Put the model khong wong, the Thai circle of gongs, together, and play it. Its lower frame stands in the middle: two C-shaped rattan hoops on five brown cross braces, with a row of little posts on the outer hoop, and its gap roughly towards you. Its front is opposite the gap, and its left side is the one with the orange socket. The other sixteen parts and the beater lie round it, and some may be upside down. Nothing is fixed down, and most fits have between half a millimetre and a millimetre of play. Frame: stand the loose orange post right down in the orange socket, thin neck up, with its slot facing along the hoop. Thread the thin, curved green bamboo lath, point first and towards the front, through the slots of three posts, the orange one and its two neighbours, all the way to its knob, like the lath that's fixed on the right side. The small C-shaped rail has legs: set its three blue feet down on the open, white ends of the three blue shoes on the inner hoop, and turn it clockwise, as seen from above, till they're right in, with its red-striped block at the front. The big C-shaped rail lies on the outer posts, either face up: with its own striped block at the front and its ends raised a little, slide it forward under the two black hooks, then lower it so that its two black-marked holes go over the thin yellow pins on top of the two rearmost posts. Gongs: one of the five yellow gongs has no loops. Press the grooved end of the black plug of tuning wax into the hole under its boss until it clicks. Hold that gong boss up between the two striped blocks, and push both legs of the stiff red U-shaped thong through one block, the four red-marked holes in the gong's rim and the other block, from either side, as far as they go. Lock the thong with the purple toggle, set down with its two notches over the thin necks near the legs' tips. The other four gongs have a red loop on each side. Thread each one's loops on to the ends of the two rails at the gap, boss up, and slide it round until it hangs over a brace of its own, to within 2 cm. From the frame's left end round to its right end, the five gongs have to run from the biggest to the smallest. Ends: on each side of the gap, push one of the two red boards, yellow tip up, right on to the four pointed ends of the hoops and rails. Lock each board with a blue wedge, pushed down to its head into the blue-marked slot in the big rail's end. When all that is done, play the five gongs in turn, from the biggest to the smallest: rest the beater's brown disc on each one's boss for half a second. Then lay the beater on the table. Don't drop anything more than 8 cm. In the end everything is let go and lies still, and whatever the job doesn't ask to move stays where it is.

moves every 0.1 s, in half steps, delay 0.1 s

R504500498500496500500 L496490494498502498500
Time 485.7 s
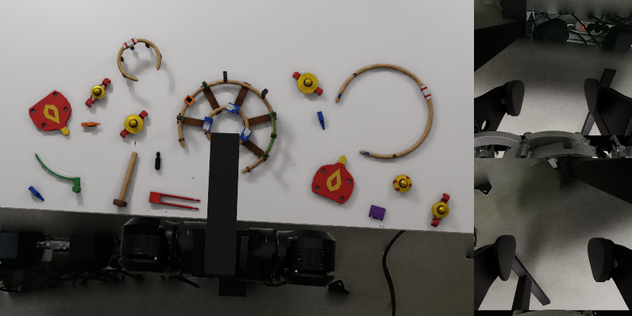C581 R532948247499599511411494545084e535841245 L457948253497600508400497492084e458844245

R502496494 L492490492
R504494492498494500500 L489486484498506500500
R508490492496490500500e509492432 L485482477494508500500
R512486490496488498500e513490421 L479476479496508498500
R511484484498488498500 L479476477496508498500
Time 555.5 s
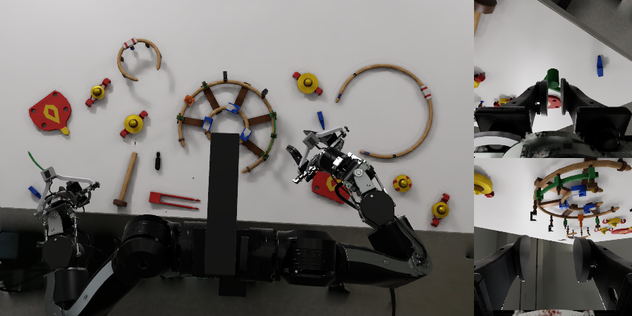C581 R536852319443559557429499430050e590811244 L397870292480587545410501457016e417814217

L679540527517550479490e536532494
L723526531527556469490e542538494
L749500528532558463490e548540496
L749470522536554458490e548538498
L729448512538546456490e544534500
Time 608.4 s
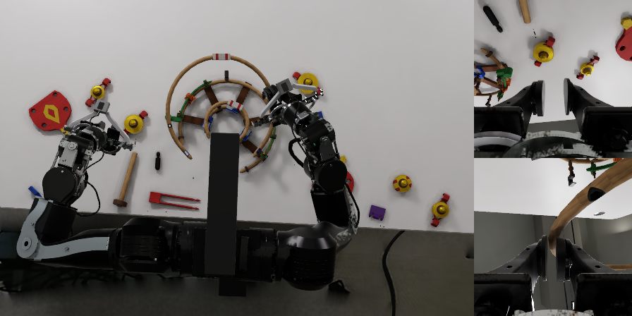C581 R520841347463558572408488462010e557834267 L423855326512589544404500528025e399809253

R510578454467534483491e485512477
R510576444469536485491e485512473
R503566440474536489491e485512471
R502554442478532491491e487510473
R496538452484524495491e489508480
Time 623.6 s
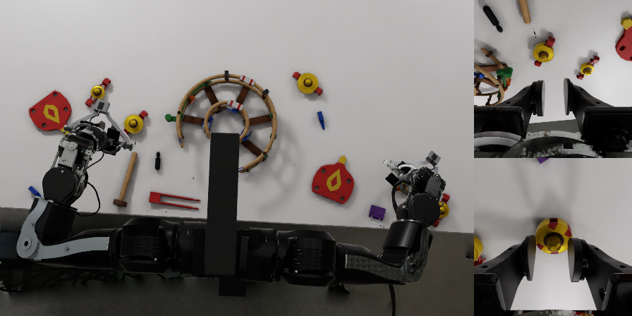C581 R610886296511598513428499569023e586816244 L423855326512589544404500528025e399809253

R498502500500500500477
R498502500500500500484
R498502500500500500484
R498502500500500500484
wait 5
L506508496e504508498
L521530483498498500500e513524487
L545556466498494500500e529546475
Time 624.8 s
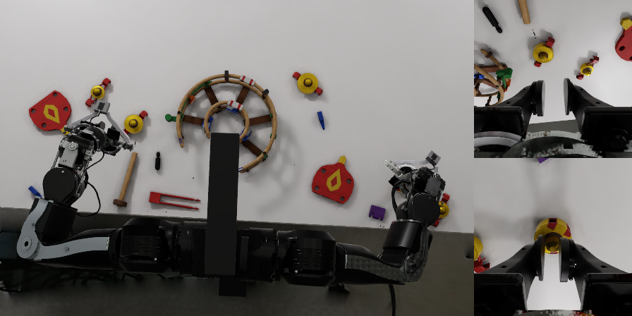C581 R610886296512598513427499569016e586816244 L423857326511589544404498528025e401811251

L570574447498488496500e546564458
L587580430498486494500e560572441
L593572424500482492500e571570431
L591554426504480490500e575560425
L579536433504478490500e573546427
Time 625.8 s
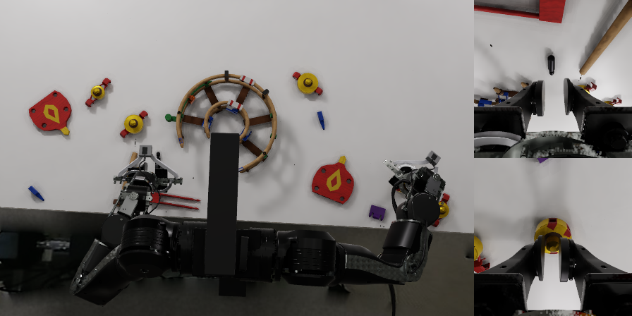C581 R610886296512598513427499569016e586816244 L447874305502587550400500504025e422829232

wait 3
L502500500500500500510
L502500500500500500510
L500500500500500500506
hold
hold
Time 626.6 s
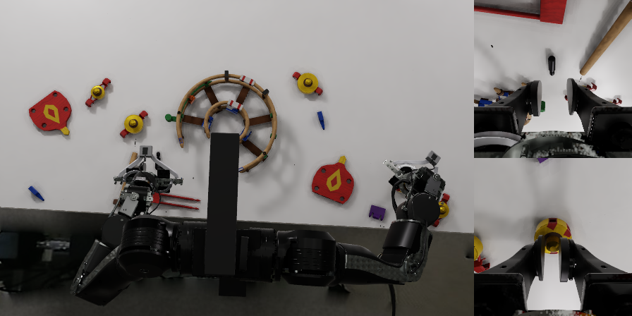C581 R610886296512598513427499569016e586816244 L447874305502587550400500504034e422829231

hold
L502512502
L502522504500498500500
L502528504
L502524506
L502522506502498500500
L500520506
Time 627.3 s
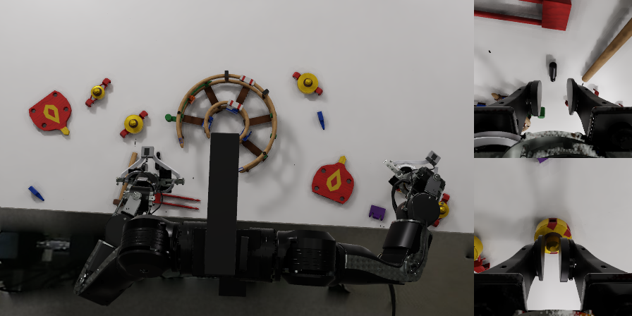C581 R610886296512598513427499569016e586816244 L448879306501586550400500502034e424830231

L502518504
L500516504
L500514506
L500514504
L502514504
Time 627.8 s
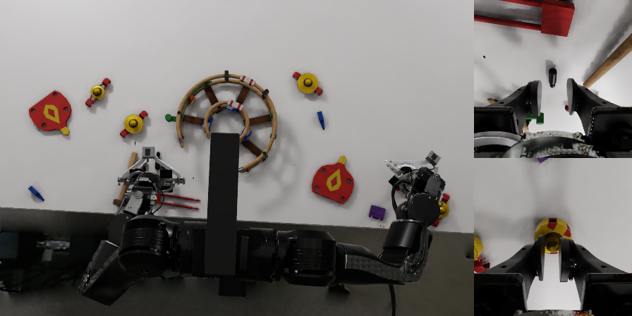C581 R610886296512598513427499569016e586816244 L448883306501586550400500501034e425831232

L502512504
L500510504
L500510504
L500510504
L502510502
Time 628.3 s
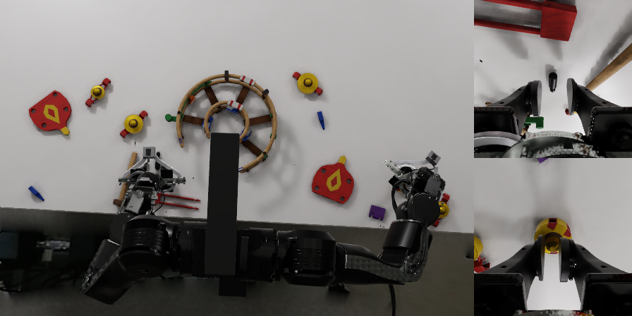C581 R610886296512598513427499569016e586816244 L448885306501586550400500501034e426832232

L500506504
L500506504
L500506504
L500506504
L502506502
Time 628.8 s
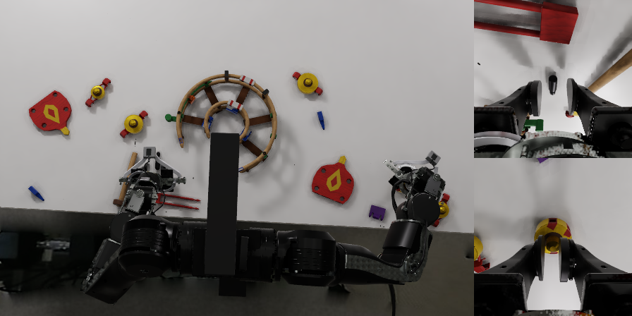C581 R610886296512598513427499569016e586816244 L448887307501586550400500501034e427832232

L502506502
L502508502
L500508504
L500506504
L500506504
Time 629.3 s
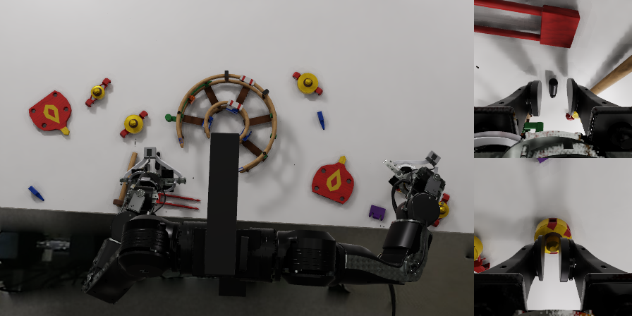C581 R610886296512598513427499569016e586816244 L448888307501586550400500501034e427833232

L500506504
L500506502
hold
hold
L502500502500502500465
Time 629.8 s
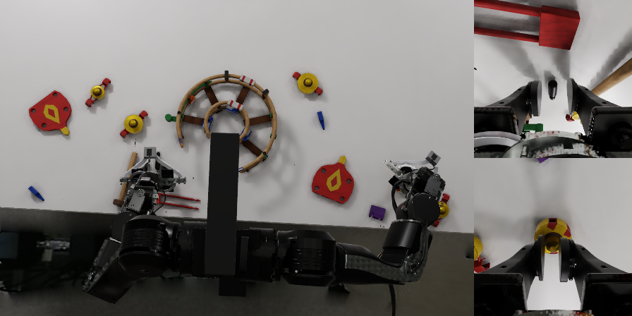C581 R610886296512598513427499569016e586816244 L448889307501586550400500501034e427833233

L502500502500502500465
L500500502500500500479
L500502500500500500488
L500500500500500500488
L500500500500500500488
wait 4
R498490500
R498478500
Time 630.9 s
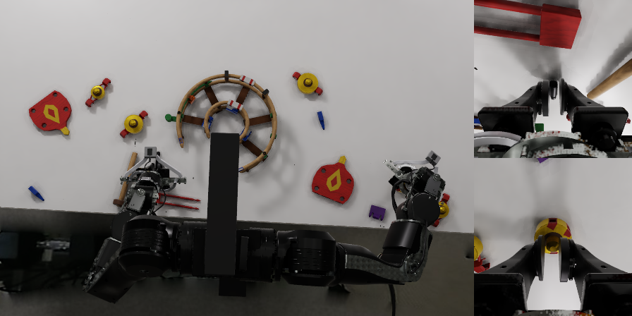C581 R610885296512598513428499569016e586815244 L448889307501586551400500502012e427833233

R500466500
R506460498
R512458499
R510462498
R508462498
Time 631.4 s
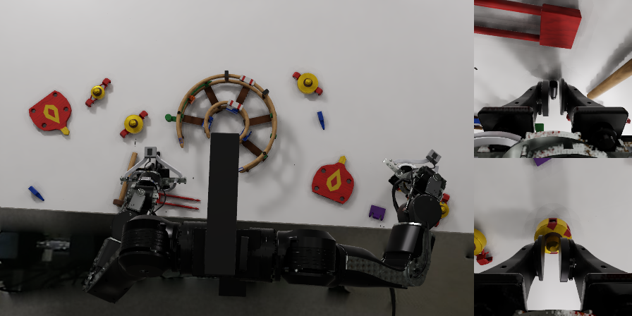C581 R608879296511598513427499569016e588813242 L448889307501586551400500502012e427833233

R508460498
R510458498
R510458500
R508460500
R508462500
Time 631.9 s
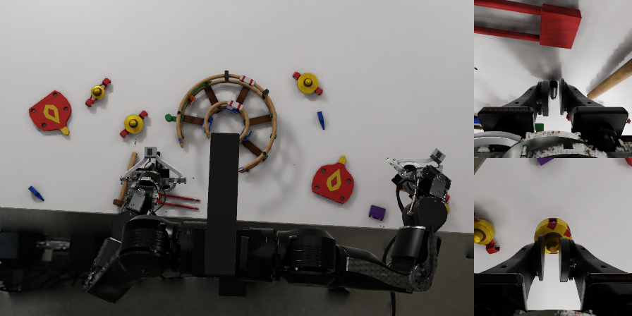C581 R609872296511598513428499569016e590810240 L448889307501586551400500502012e427833233

R508474500
R508484500
R504490500
R504490502
R506490502
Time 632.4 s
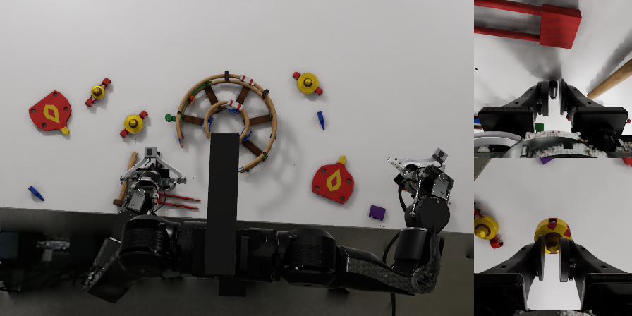C581 R609870295511598513427499569016e591808239 L448889307501586551400500502012e427833233

R506490502
R504492502
R502496500
hold
R504498504500500496490e500500502
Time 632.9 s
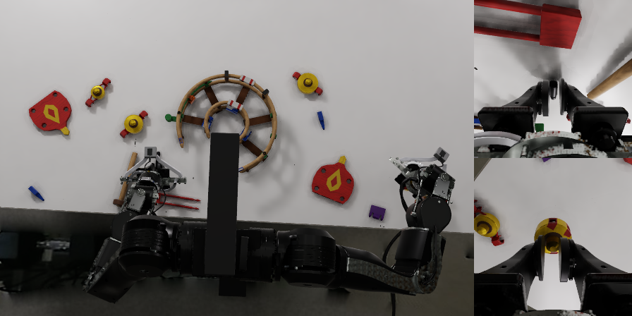C581 R609869295512598513427499569016e591808239 L448889307501586551400500502012e427833233

R515498515503496488490e500500506
R527496533509488476490e500502510
R542488554514482461490e501504516
R547476576520474451490e499506522
R544460596526468445490e499506526
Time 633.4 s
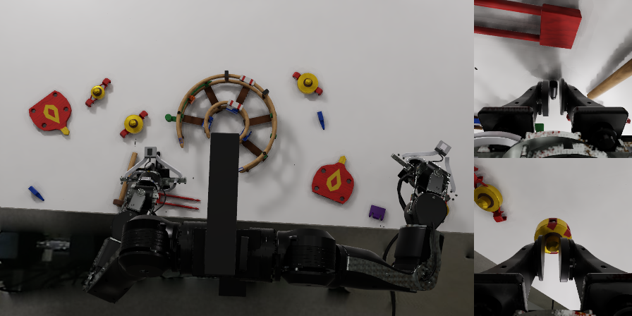C581 R618867304534591523422513562016e591808242 L448889307501586551400500502012e427833233

R535444615532462441490e499506530
R519424629535456436490e499506534
R498406640537450434490e500506536
R472392645539446436490e498504538
R446382640541442438490e498502538
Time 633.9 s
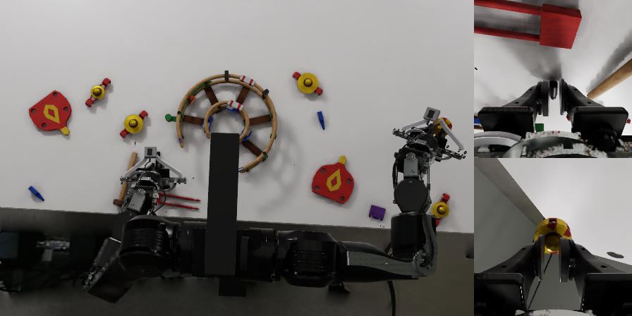C581 R623848333559551563420545539016e591809248 L448889307501586551400500502012e427833233

R423378629542440440490e500500536
R405382612540442444490e499500534
R394394591536446450490e497498532
R391408571530450457490e497498528
R402424552527458465490e499498524
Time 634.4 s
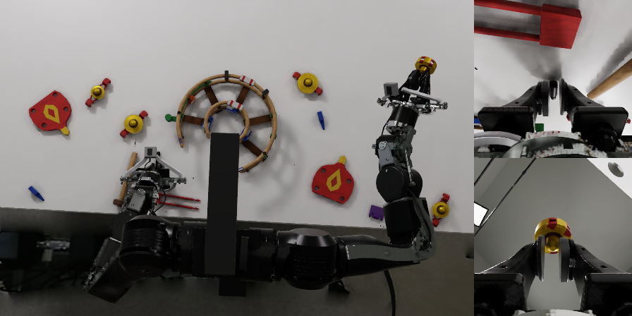C581 R602822358533504594433572520016e591808255 L448889307501586551400500502012e427833233

R421444535519468475490e499498518
R451464520513480485490e499500512
R476482509506490494490e498500506
R490494504
R494496502
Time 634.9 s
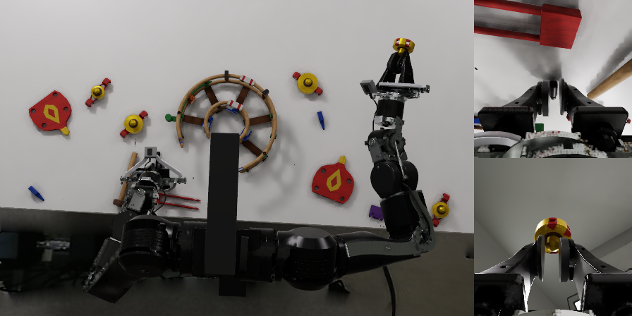C581 R592815362517493598439578516016e591808258 L448889307501586551400500502012e427833233

R494494502
R494494502
R496496502
R496496502
R496498502
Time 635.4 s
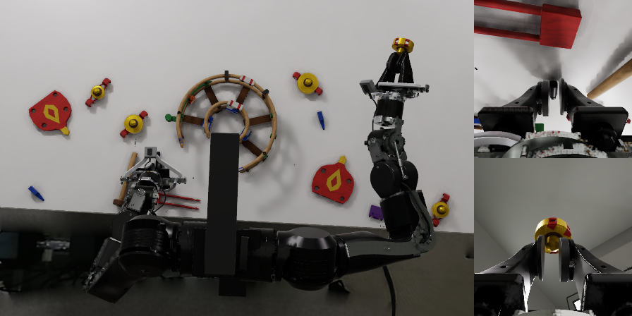C581 R591814363517492598439578517016e591808258 L448889307501586551400500502012e427833233

hold
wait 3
R494498502502498498490e498502502
R474492507508490492490e498504506
R446482512513478481490e494504510
R417478518517468473490e493506518
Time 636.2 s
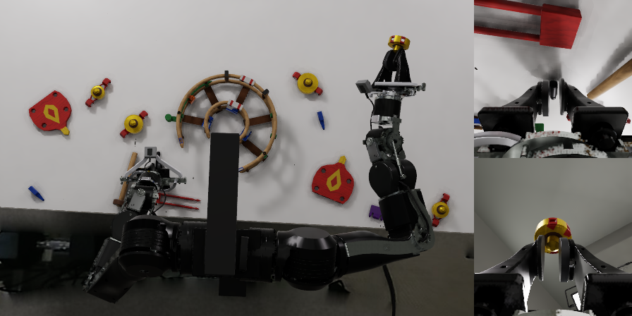C581 R585811364508486599443581516016e590809259 L448889307501586551400500502012e427833233

R387476515521458467490e491508524
R358478508524446459490e489508528
R334488495526438455490e487508533
R321504475526430451490e486506537
R312522454524424445490e484504539
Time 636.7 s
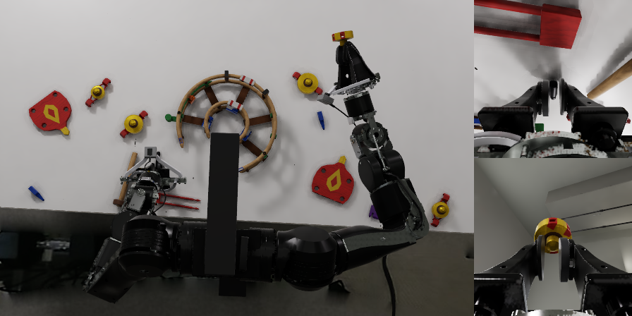C581 R548808363453473584470595513016e588810266 L448889307501586551400500502012e427833233

R319542432524420443490e484502541
R334564413522418441490e482500543
R358584400517418439490e482500543
R390594397515422439490e482498543
R426598399514426443490e482496541
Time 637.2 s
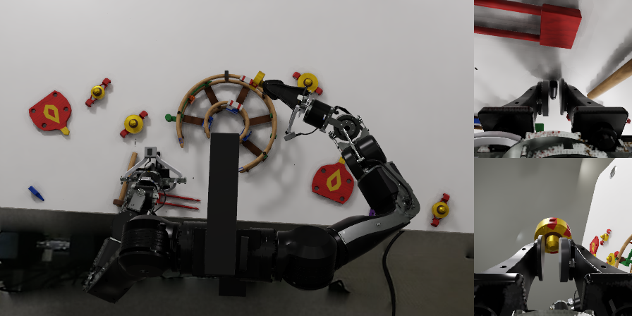C581 R509827338403506524512596524016e584810275 L448889307501586551400500502012e427833233

R458596408510434448490e484494537
R483588423508444452490e485494531
R497572440506456458490e489494526
R504552460505468470490e491494520
R505528480503482484490e495496512
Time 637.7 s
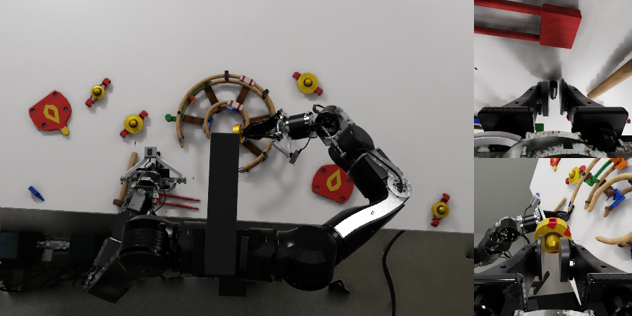C581 R505848319413545481534584542016e581809281 L448889307501586551400500502012e427833233

R502510494500494494490e496498506
hold
hold
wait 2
L500488498
L500476496
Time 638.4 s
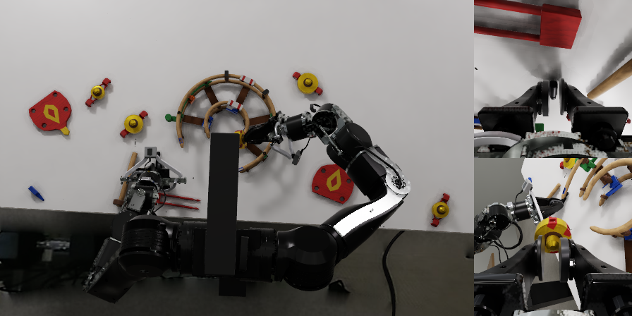C581 R505849318415548478535583544016e580809282 L448889307502586550400501502012e427833233

L498470496
L494468496
L492468496
L494472496
L494474496
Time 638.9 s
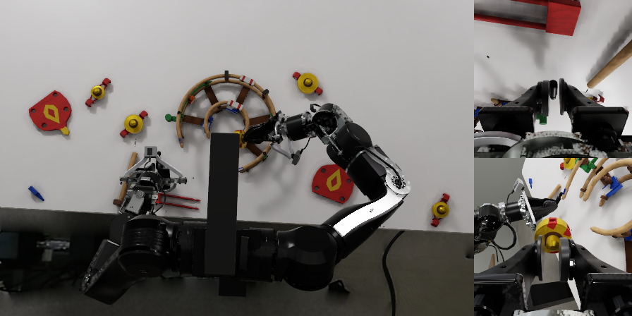C581 R505849318415547479535583543016e580809282 L449882306502586551400501503012e425831232

L494472494
L494468496
L494466496
L496466496
L496472496
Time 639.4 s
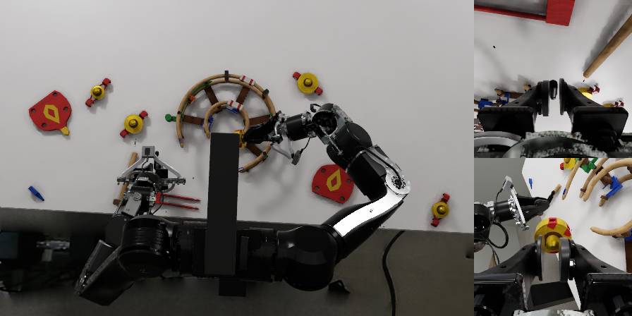C581 R505849318415547479535583543016e580809282 L449874305502586550400501502012e423830231

L494486498
L494494498
L496498498
hold
L496498500
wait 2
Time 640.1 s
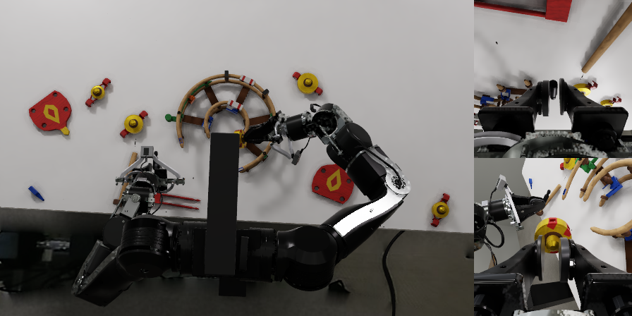C581 R505849318415547479535583543016e580809282 L448873305502586551400501502012e422829231

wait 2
L502498508504502502490e500502504
L509490528514514507490e497502512
L524480555531530515490e491504526
L545466576545548520490e488506539
L568456583553562522490e484504549
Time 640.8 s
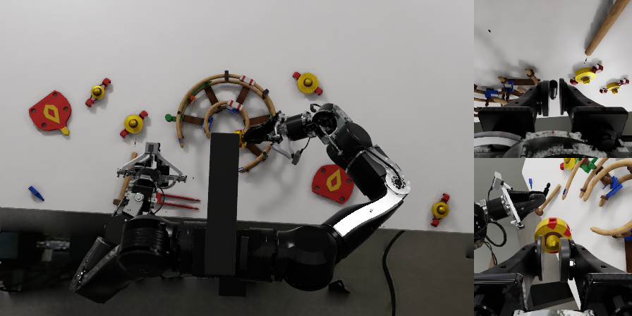C581 R505849318415547479535583543016e580809282 L452868314505576565402490519012e421829235

L589450576557572522490e482502557
L606450556557578522490e480500559
L615456529553584522490e480496559
L616468501545584520490e480494557
L601482480537578516490e482490553
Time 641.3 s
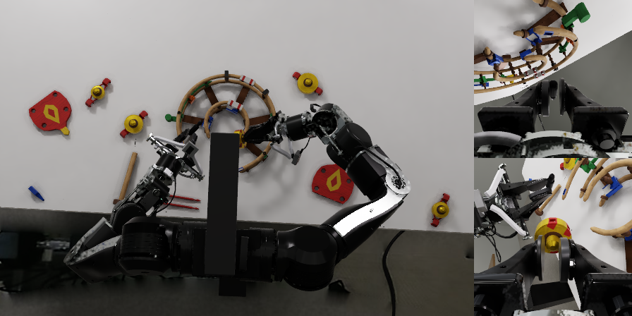C581 R505849318415547479535583543016e580809282 L478857324546544577437455563012e417829247

L583494467527568515490e486490545
L557504466519552513490e487492535
L533504477510532508490e493494522
L514506491502514504490e497498512
L504504498
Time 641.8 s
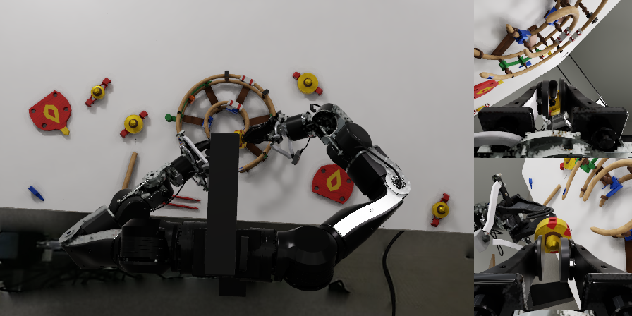C581 R505849318415547479535583543016e580809282 L491856318569538562466441574012e414828254

hold
L502504498
L502504498
L502504498
hold
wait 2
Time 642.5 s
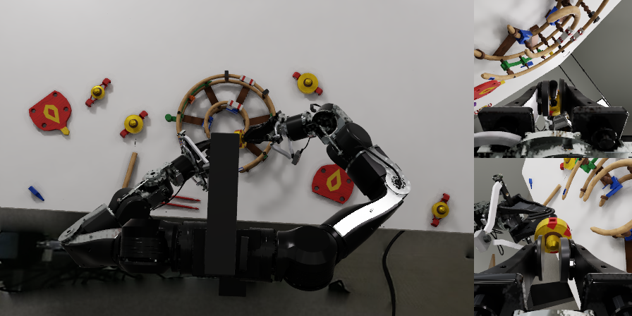C581 R505849318415547479535583543016e580809282 L491856318569538561467441574012e414828254

L504498500
L506496500
L508496500
L508496502502500500490
L508494502
L510494502
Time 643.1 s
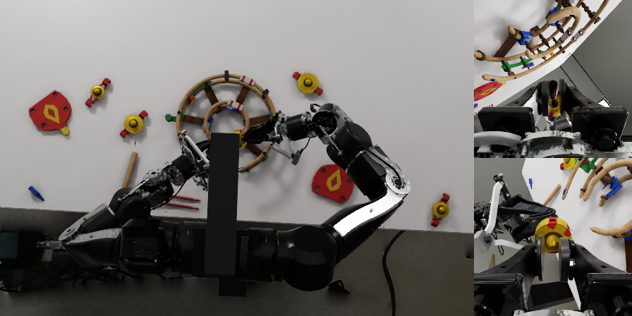C581 R505849318415547479535583543016e580809282 L491857318569539561468441574013e415828255

L508494500
L508494500
L508494500
L508494500
L510494500
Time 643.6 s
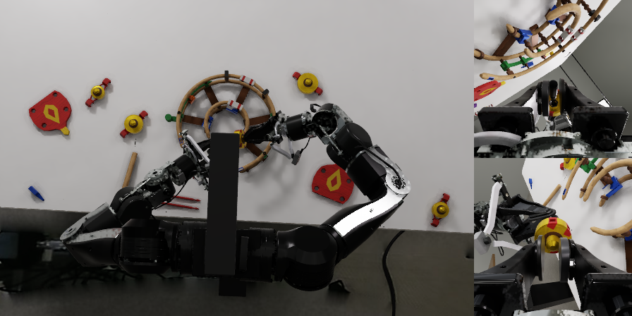C581 R505849318415547479535583543016e580809282 L492856318569539561468441574013e415828255

L508494502500502500490
L510492502
L508492502
L510492500
L508494500
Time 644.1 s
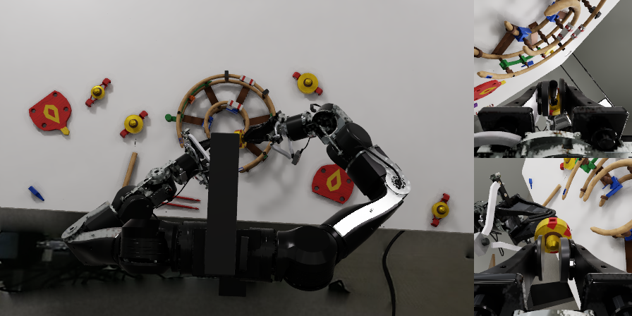C581 R505849318415547479535583543016e580809282 L493855318569539560469440574013e416829256

L506494500
L504496500
L504496500
L504498498
L504496500
L504498500
hold
